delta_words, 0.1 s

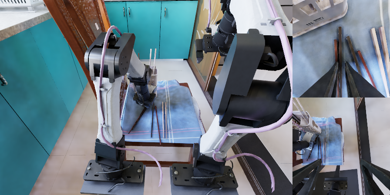R 227 233 504, 4 87 49, 100 -1 -6, 90. L -18 536 609, 12 96 26, 91 0 -42, 15. Camera 556, -3 62 79, 100 4 0

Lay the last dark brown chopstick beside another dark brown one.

R right 0 L left 1 down 3 near 3 tipnear 1 open 1
